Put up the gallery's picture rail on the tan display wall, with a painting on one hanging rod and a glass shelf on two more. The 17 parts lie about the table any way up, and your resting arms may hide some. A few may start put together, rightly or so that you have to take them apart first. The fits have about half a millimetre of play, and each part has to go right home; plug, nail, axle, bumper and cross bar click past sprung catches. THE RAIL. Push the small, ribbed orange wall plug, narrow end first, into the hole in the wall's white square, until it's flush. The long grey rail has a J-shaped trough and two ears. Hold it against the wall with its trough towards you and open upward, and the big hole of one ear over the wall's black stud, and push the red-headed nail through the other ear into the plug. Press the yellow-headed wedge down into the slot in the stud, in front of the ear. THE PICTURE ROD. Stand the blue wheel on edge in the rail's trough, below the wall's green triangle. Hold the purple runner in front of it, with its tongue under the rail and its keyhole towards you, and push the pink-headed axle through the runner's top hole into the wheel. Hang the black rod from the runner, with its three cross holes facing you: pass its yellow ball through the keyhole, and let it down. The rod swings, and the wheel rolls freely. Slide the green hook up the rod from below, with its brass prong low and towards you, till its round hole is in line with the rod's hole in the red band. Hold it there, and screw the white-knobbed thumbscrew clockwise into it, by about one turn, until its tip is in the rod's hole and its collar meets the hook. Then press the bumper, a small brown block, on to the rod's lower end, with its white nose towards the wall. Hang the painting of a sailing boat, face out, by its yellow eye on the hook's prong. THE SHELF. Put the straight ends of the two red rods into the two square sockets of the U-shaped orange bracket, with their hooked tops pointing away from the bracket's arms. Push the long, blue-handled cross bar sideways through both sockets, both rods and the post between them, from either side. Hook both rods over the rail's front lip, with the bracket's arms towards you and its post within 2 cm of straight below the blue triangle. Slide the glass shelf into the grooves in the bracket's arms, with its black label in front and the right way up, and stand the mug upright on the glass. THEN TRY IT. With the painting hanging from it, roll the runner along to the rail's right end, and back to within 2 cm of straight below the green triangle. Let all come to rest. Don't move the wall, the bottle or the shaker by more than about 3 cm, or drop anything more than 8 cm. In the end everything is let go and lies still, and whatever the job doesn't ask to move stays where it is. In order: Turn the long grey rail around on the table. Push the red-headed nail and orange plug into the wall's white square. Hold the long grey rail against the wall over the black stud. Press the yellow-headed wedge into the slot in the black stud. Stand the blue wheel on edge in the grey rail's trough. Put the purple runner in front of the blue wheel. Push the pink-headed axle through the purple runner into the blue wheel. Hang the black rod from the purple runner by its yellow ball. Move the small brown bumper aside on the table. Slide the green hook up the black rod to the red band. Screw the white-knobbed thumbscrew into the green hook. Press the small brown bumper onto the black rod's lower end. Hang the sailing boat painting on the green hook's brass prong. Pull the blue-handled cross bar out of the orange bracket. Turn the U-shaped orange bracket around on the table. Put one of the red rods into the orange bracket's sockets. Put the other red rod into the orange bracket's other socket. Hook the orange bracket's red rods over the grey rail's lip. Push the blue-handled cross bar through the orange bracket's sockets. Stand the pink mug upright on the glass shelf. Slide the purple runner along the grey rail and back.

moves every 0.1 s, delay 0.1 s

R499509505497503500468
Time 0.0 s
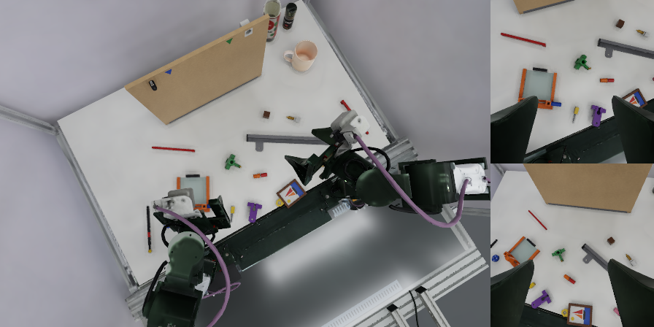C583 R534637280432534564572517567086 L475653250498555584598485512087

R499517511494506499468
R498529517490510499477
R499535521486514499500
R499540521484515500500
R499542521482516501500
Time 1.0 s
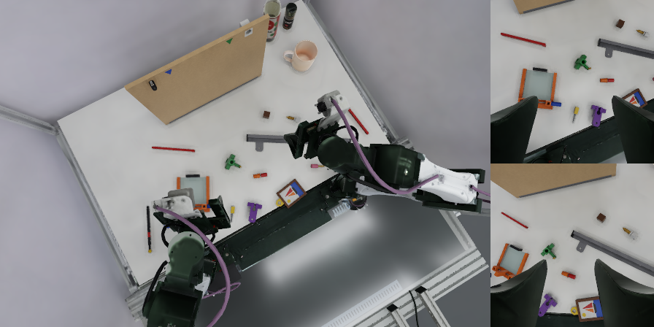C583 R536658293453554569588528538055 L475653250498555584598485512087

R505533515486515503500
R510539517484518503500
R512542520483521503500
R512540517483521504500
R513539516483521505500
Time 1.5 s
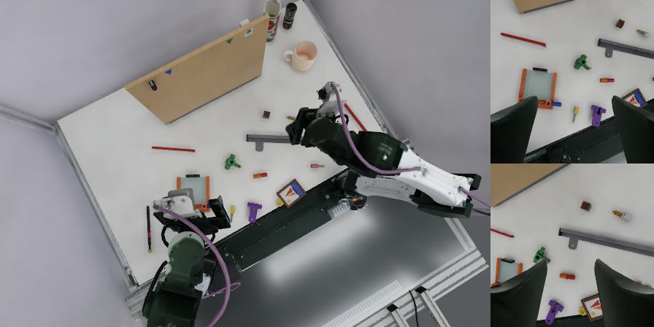C583 R540671300467566568593533513055 L475653250498555584598485512087

R515538514483521505500
R516537513483522506500
R516536511484522506500
R517536509484522506500
R518535508485522506500
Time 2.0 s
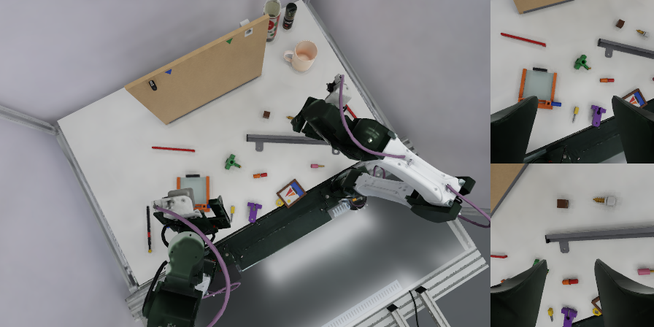C583 R547685306482578560591536480055 L475653250498555584598485512087

R518534507485522506500
R518533506485523506500
R518532505486523506500
R518531503486523506500
R519531502487524506500
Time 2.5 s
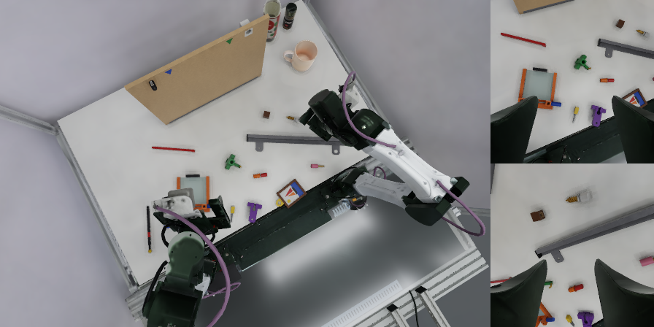C583 R556697308493587548580534450055 L475653250498555584598485512087

R519530501487524506500
R519529500487524506500
R518528499487524506500
R518527497487524506500
R517527495488524506500
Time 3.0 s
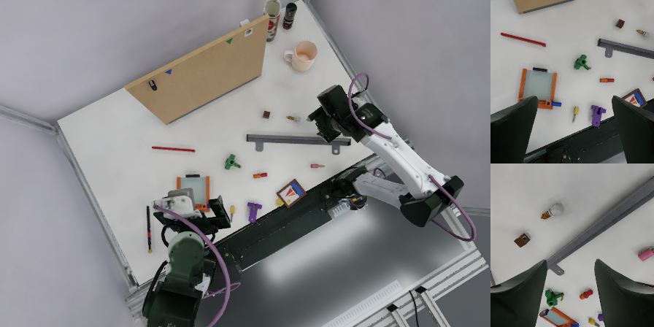C583 R565709309501595532557526422055 L475653250498555584598485512087

R517526494488525505500
R517525493488525505500
R517524493488525505500
R517524491488525505500
R517524489488525505500
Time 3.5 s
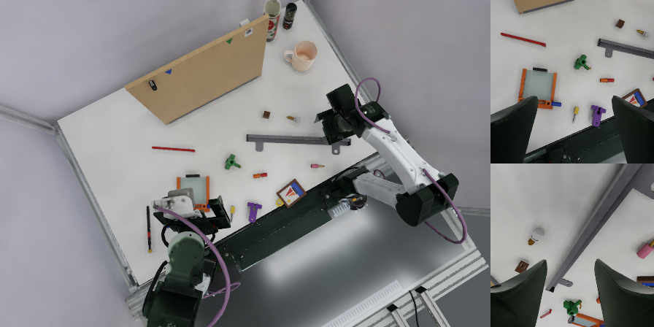C583 R572717307503598518530516406055 L475653250498555584598485512087

R515524489488525505500
R513523489489523505500
R508518491492517504500
R505516492494513503500
R504514494495510502500
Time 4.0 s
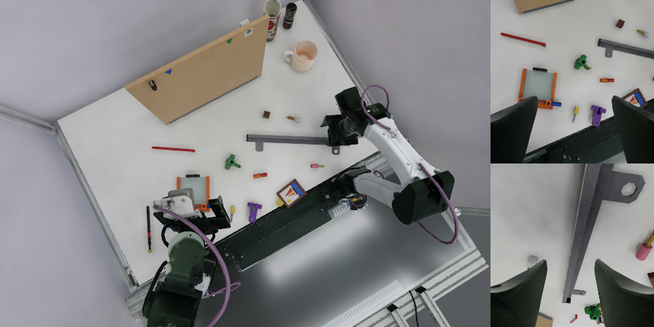C583 R577724304502600507507506400055 L475653250498555584598485512087

R504515494495509502500
R504513494495508501500
R503513495496506501500
R502512495497505501500
R502513495497504501500
